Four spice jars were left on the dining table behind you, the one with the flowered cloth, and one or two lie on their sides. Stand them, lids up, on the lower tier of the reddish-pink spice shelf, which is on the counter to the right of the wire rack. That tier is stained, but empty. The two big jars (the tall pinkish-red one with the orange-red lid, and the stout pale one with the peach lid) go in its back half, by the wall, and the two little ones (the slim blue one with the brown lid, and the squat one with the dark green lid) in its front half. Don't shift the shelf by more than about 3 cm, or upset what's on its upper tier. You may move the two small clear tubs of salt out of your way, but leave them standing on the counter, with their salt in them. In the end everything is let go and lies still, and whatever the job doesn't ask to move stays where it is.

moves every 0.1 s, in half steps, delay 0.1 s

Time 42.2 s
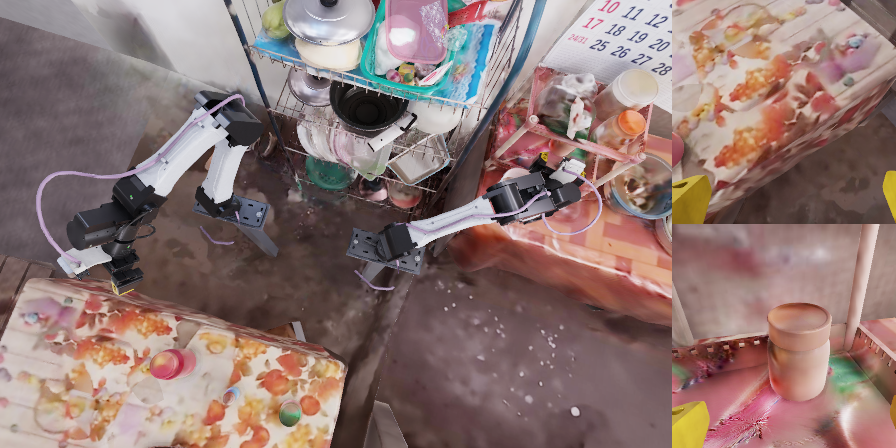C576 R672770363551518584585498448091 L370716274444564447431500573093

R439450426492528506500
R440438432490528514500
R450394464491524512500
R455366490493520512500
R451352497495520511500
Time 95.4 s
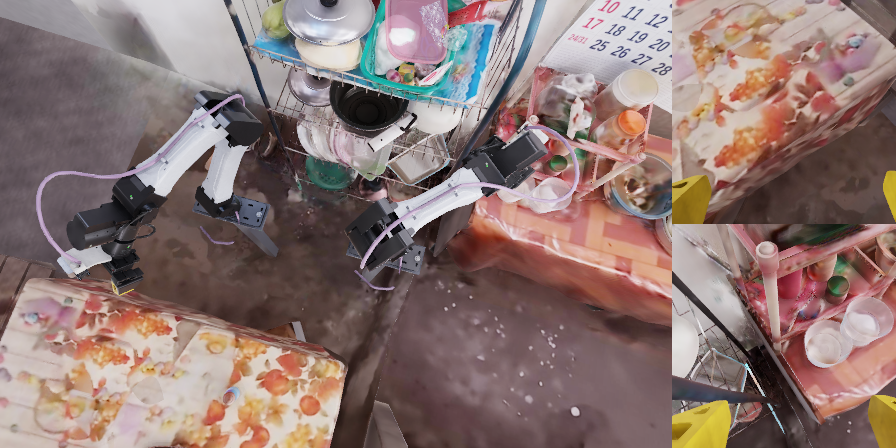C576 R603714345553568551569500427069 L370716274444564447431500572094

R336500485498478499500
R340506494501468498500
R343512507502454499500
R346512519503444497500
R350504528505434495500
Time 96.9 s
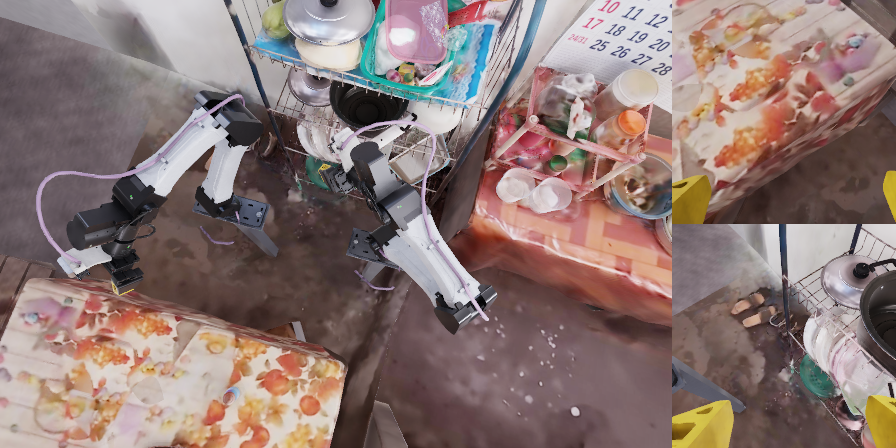C576 R498711341448560561577502564067 L370716274444564447431500572094

R378496399509428506500
R379482387510428511500
R382470383510432517500
R383460381511438522500
R379450380510442525500
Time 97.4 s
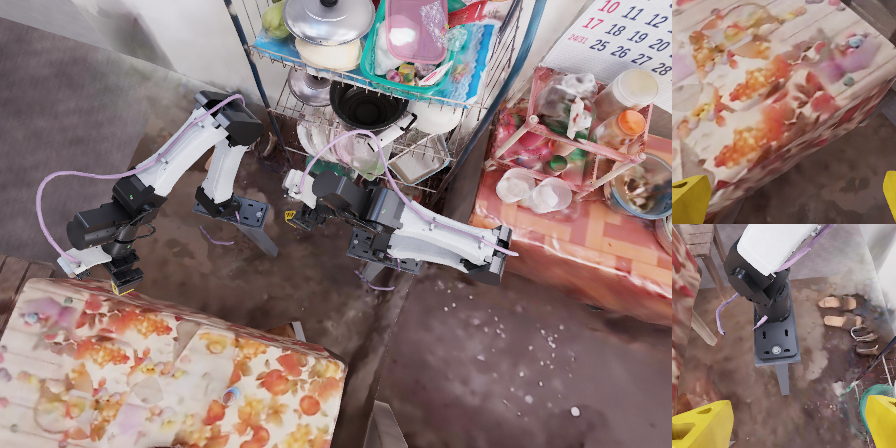C576 R473712315423560523529502596067 L370716274444564447431500572094

R382450375507448527500
R385448374504452530500
R393454368502456532500
R398460365500460531500
R408462357498462531500
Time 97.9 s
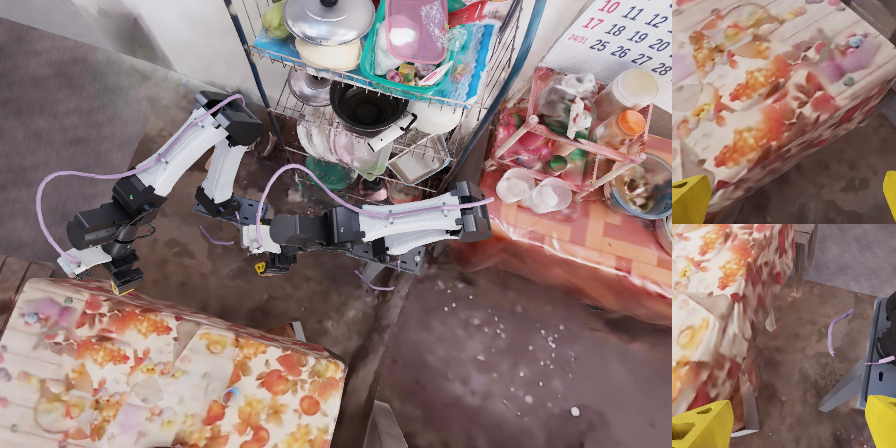C576 R452717282421560486484501599067 L370716274444564447431500572094

R411466352496464530500
R424478351494466529500
R431486349492468529500
R443496348491470527500
R448500345491472527500
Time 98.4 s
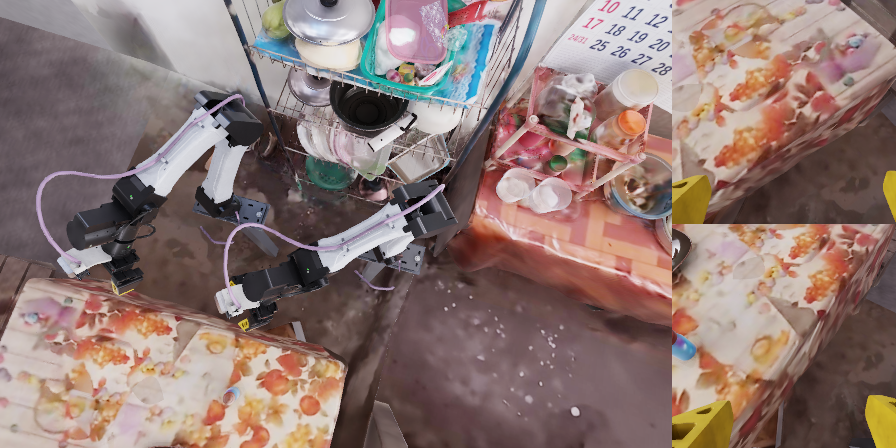C576 R442725253427558465458501591067 L370716274444564447431500572094

R462508347489472526500
R473516348489474524500
R489524364490476520500
R496526377491478518500
R502520409492484514500
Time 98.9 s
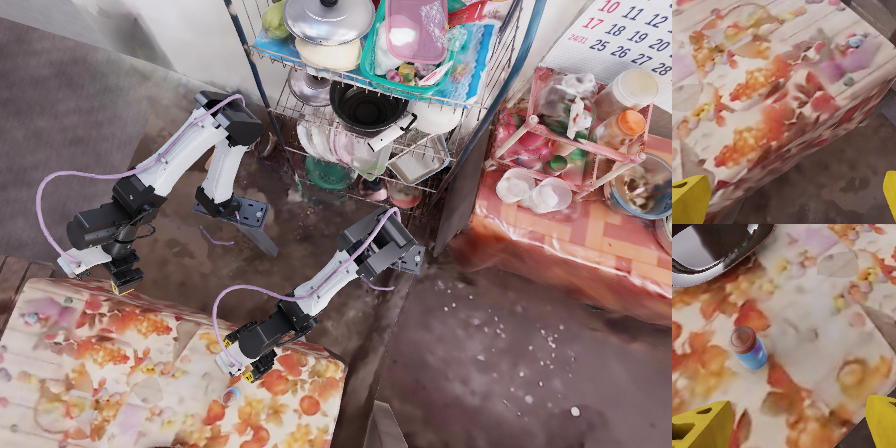C576 R441740222436558449438501579067 L370716274444564447431500572094

R502516432495488511500
R494492461495496511500
R483474477493500512500
R478462488492502514500
R477464492492504514500
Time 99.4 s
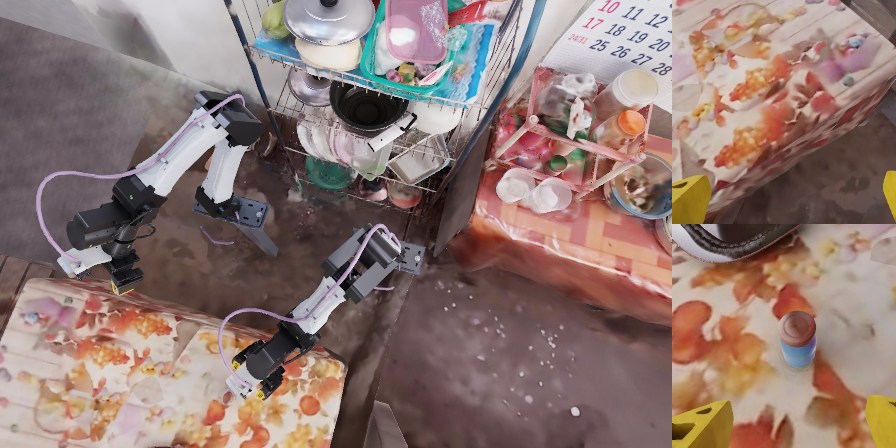C576 R445748212441559445432501573067 L370716274444564447431500572094

R479468494493504512500
R481468495495504511500
R482474497495502509500
R488480499496502507500
R493488502
